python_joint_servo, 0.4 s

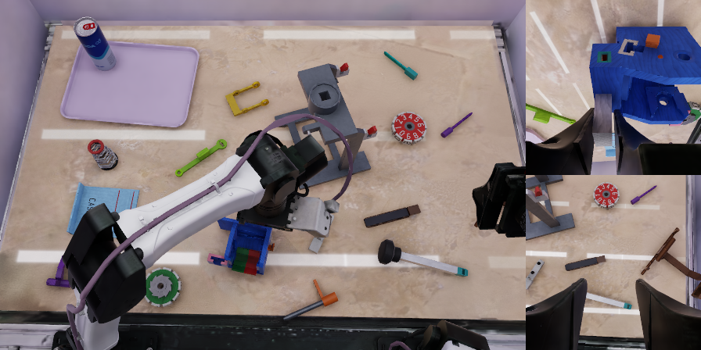R joints -20 49 70 -58 -19 -15, 228 -337 286, 82 5 -57, 6 -100 0, 50. L joints -53 116 100 -73 0 49, 246 34 98, 1 1 -100, -98 19 0, 16. Camera 1 -10 907, 37 3 -93, 2 -100 -2
right.servo_j([-0.347, 0.850, 1.220, -1.011, -0.339, -0.255])
right.gripper.move(0.050)
left.servo_j([-0.931, 2.026, 1.742, -1.281, -0.002, 0.861])
left.gripper.move(0.016)

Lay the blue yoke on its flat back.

left.servo_j([-0.925, 2.022, 1.714, -1.256, -0.003, 0.866])
left.gripper.move(0.000)
